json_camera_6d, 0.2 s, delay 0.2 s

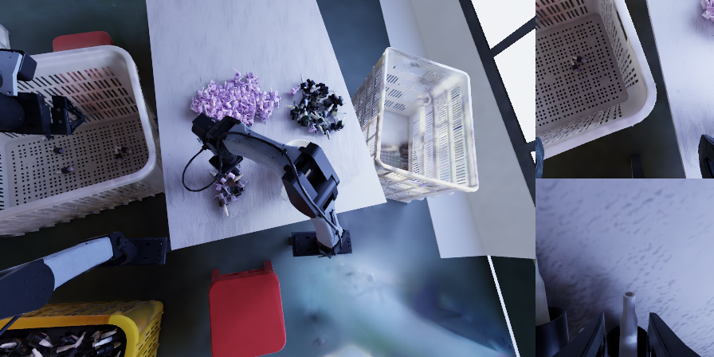R -136 -44 744, -14 27 95, 66 -69 29, 27. L -438 -126 428, -14 -22 97, 99 2 15, 98. Camera 1157, 14 -27 -95
{"right": {"position": [-0.136, -0.044, 0.744], "rotation": [-0.735, -0.673, 0.084, 0.664, -0.690, 0.287], "gripper": 0.027}, "left": {"position": [-0.438, -0.126, 0.428], "rotation": [0.046, -0.976, -0.211, 0.989, 0.015, 0.146], "gripper": 0.098}}

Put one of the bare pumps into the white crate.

{"right": {"position": [-0.134, -0.042, 0.749], "rotation": [-0.730, -0.678, 0.088, 0.671, -0.686, 0.280], "gripper": 0.027}, "left": {"position": [-0.438, -0.126, 0.428], "rotation": [0.046, -0.976, -0.211, 0.989, 0.015, 0.146], "gripper": 0.098}}
